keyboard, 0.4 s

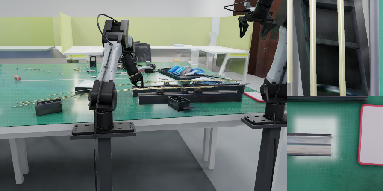R 483 25 1110, -6 88 47, 99 -1 14, 98. L -11 305 1236, 45 89 6, 13 0 -99, 25. Camera 344, 0 27 96, 100 0 0

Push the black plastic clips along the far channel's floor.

L> d1 f1 x1
